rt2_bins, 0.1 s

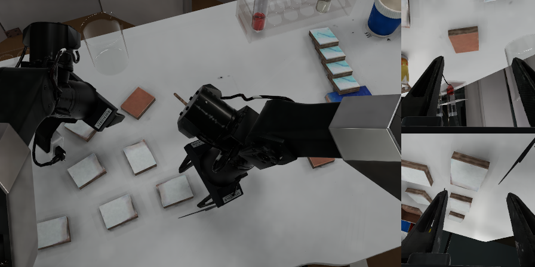R 308 6 58, 11 45 -89, -96 -18 -21, 59. L 497 110 77, 33 -38 -86, 85 51 10, 70. Camera 78 73 741, 42 -14 -90, -32 -95 0

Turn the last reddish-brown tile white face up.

0 128 118 129 126 120 129 93 128 124 125 129 126 124 78
